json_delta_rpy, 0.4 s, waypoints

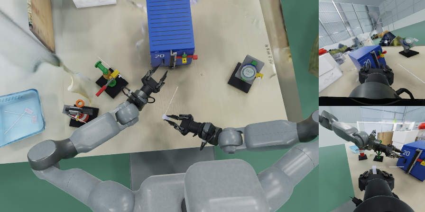R 327 37 149, 43 78 -47, 87 -49 -2, 19. L 550 38 169, 76 -58 -31, -65 -68 -33, 44. Camera 109 85 1492, 20 -1 -98, -8 -100 0

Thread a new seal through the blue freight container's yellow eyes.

{"right": {"position": {"x": 25.2, "y": -16.9, "z": 33.3}, "rotation": {"roll": 9.0, "pitch": 4.6, "yaw": -11.5}, "grip": 0.00}, "left": {"position": {"x": 0.2, "y": 0.2, "z": 0.1}, "grip": 0.50}}
